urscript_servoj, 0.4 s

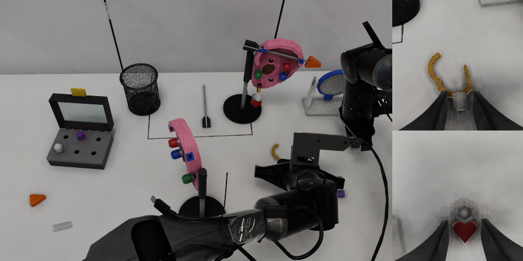R joints 2 137 -102 -17 63 103, 458 -358 17, -1 -26 -96, -100 7 -1, 35. L joints -64 158 -135 49 53 -79, 372 -199 23, 70 -13 -70, -18 -98 0, 27. Camera 2 0 623, 62 0 -78, -1 -100 -1
servoj([0.0346, 2.3948, -1.7854, -0.3030, 1.0922, 1.7982]) # right
rq_move(166) # right
servoj([-1.1241, 2.7543, -2.3564, 0.8523, 0.9283, -1.3798]) # left
rq_move(185) # left

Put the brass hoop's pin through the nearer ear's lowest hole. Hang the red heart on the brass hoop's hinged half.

servoj([0.0346, 2.3945, -1.7718, -0.3061, 1.0742, 1.8010]) # right
rq_move(165) # right
servoj([-1.1238, 2.7660, -2.3496, 0.8537, 0.9133, -1.3897]) # left
